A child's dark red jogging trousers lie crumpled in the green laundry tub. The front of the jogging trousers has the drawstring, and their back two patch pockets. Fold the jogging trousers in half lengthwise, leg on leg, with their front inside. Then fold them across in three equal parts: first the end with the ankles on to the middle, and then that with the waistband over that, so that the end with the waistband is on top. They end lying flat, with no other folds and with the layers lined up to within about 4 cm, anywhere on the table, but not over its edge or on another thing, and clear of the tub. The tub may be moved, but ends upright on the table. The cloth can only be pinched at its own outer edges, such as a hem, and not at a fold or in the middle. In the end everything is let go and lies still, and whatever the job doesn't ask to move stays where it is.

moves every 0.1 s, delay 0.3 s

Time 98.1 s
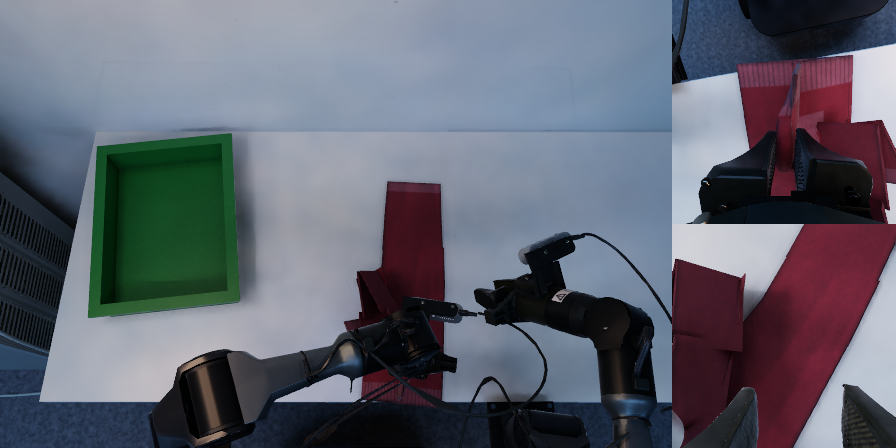C569 R560713299455581537586529541034 L532736273509599495402510517012

L508505497
L503502498
L501499498
L501497498
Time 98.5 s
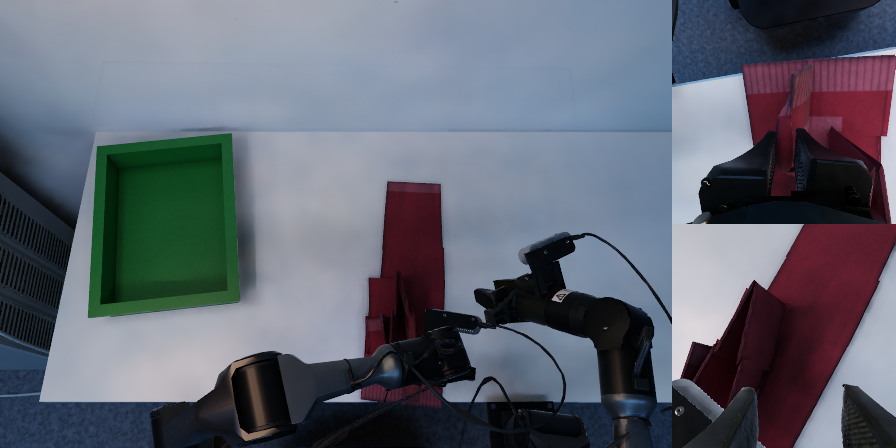C569 R560713299455581537586529541034 L539746272503600499401503516012

L500497498
L500497498
L500498498
L500498498
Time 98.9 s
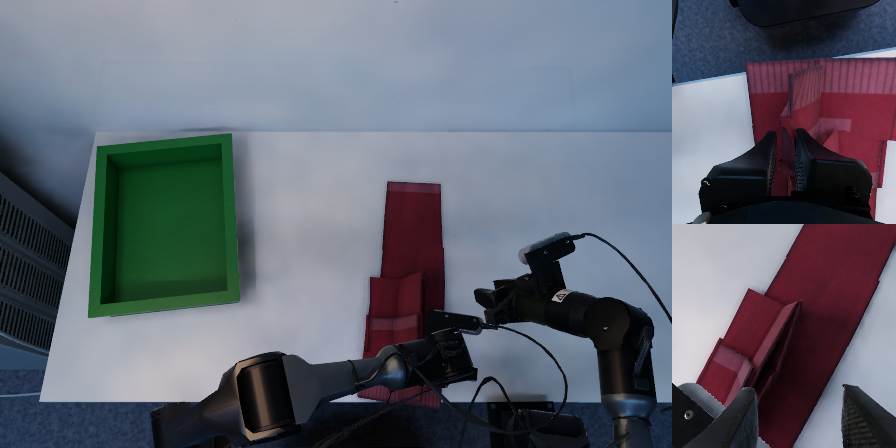C569 R560713299455581537586529541034 L540747272502600500401502516012

hold
hold
hold
hold
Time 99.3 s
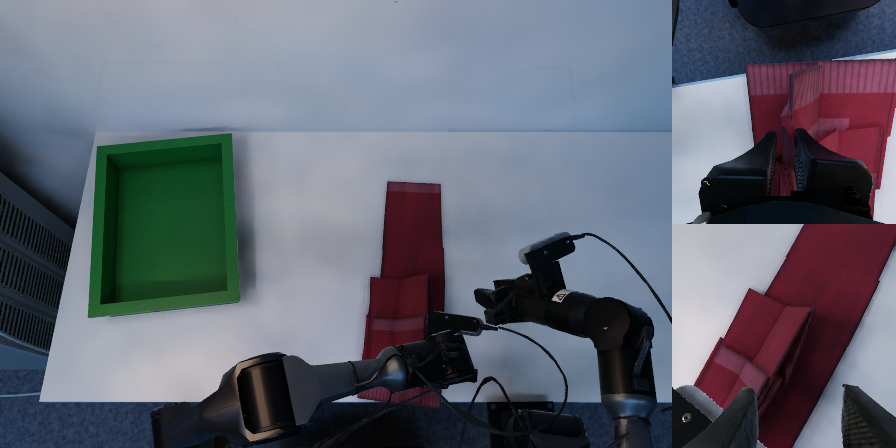C569 R560713299455581537586529541034 L540747271502600500401502515012

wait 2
L500499500500500499523
L500499500500500499523
L500499500500500499517
hold
